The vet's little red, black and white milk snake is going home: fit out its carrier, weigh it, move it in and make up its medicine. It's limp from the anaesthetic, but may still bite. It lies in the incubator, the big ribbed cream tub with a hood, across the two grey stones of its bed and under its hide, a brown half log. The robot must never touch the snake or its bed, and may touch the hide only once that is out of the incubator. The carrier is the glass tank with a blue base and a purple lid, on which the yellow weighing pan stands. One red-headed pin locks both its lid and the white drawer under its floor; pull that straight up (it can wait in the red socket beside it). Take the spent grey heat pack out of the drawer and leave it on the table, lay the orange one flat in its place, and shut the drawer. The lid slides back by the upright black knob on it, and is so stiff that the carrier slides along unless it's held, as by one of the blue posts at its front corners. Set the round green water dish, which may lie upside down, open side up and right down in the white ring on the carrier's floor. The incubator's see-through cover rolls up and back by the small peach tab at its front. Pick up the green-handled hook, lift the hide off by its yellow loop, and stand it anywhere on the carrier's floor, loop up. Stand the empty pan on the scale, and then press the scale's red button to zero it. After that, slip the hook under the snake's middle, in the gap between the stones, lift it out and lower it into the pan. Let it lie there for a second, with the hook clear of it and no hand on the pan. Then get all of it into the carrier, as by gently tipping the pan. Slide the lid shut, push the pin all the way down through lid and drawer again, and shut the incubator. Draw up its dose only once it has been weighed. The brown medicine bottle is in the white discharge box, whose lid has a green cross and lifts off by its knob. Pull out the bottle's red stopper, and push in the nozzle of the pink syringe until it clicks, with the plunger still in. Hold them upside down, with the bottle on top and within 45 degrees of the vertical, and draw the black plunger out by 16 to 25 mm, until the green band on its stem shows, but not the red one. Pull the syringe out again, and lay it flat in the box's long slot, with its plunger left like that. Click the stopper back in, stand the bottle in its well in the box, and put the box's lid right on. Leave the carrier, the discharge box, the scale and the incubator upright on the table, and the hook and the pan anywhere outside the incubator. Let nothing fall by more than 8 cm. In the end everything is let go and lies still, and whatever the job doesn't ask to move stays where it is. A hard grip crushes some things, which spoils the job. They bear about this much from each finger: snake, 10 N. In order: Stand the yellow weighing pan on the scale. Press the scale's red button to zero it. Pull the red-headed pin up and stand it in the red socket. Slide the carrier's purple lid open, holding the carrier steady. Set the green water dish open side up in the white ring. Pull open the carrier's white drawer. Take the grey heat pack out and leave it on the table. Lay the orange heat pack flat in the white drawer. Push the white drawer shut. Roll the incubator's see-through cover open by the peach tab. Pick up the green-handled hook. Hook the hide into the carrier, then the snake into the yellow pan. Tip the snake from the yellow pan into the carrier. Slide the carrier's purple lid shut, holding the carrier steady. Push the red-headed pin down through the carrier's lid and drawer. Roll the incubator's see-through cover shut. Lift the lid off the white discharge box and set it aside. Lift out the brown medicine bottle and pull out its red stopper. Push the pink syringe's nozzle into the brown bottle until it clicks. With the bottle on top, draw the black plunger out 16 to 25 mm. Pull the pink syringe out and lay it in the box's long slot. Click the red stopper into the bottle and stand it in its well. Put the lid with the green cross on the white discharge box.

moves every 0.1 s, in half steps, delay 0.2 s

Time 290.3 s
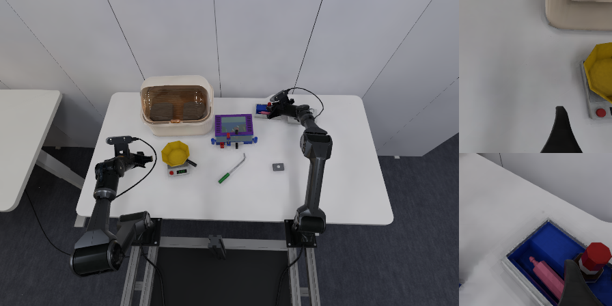C562 R545755453451561562579500562033 L401714361495581559600500509045

R596438463488554497500
R605456457486562496500
R608468454483564496500
R609482452484566494500
R603490453486562496500
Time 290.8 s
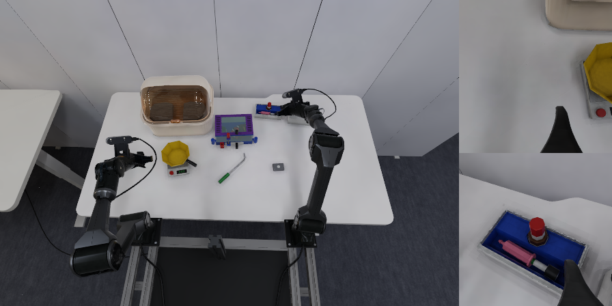C562 R562745445473567569594503534033 L401714361495581559600500509045

R573492469492544497500
R560496478495536497500
R557498480495532497500
R547498483497528498500
R535494490499520497500
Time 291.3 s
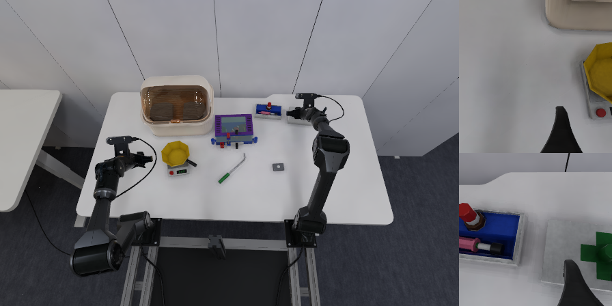C562 R579746437501576565600501497033 L401714361495581559600500509045

R519490496501510498500
R507486500
R503486502
R502486501
R502486501
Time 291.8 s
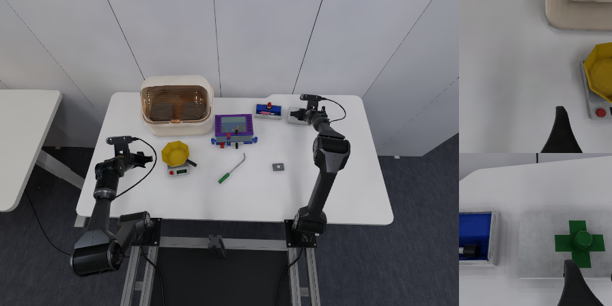C562 R584747435507577563599501488033 L401714361495581559600500509045

R502486501
R502490501
R502494501
hold
hold
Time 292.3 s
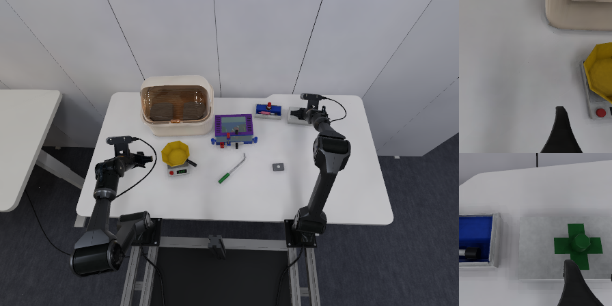C562 R584746435508576564599500488033 L401714361495581559600500509045

hold
R503518517
R508538532
R509548540500502500500
R508552539
R505542532
R503532528
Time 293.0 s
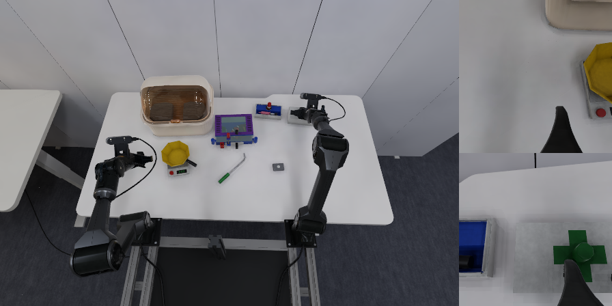C562 R585750439508576564599500488033 L401714361495581559600500509045

R501520520
R500514514
R499508509
R500506507
R498506506
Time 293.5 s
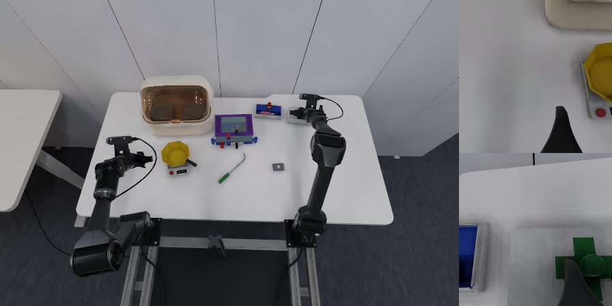C562 R586754442508577564599500487033 L401714361495581559600500509045

R498508506
R499506504500500500467
R498504503500500500467
R499502502500500500481
R500502500500500500485
R500502500500500500485
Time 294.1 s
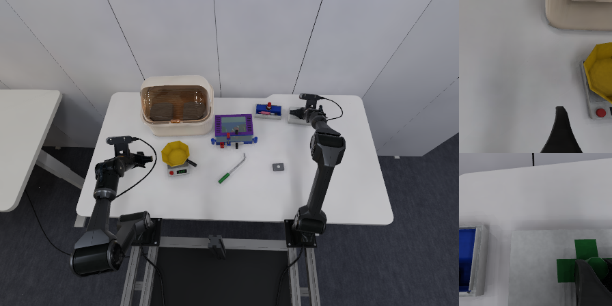C562 R586755443509576564599500487016 L401714361495581559600500509045

R500502500500500500485
R496472499
R491444496
R471422490
R450402486503498499490
R412396485
R383406480502496501490
